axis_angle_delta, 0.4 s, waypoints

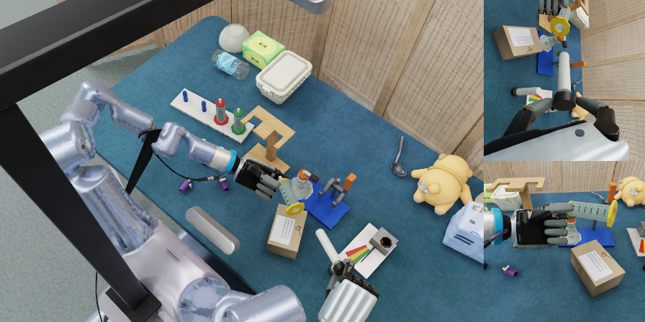R 244 -266 257, 73 46 -51, 58 -1 82, 31, tips 3 72 131, 5 126 139, -7 87 84, -25 86 81, -44 91 80. L 346 -29 188, -8 -88 46, 62 -41 -67, 30, tips -1 68 136, 1 121 144, 11 83 87, 29 84 82, 48 90 80. Camera -112 -302 1196, 38 34 -86, 67 -74 0

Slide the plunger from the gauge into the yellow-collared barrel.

right position: 0.0 0.0 0.0; rotation: -0.25 0.07 -0.97 0.1; gripper: 0.0; thumb: 0.0 0.0 0.0; ring: 0.0 0.0 0.0; little: 0.0 0.0 0.0
left position: -0.6 -5.0 0.5; rotation: -0.73 0.66 -0.18 8.5; gripper: 0.0; thumb: 0.0 0.0 0.0; index: 0.0 0.0 0.0; little: 0.0 0.0 0.0
